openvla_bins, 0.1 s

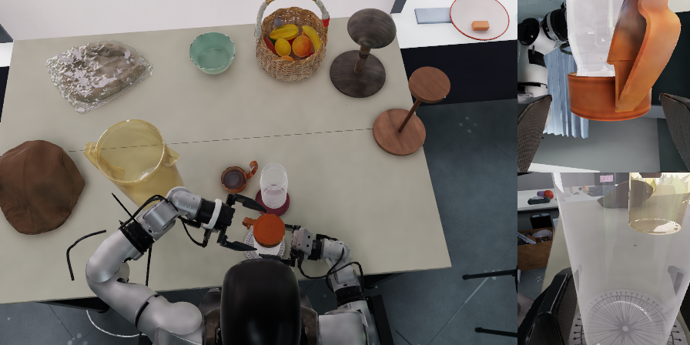R 17 166 1015, -98 -16 8, 18 -91 38, 64. L -4 120 899, 91 35 21, 26 -90 36, 81. Camera 1077, -1 -36 -93

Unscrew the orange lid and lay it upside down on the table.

128 128 129 128 128 129 72 133 130 130 128 128 129 241
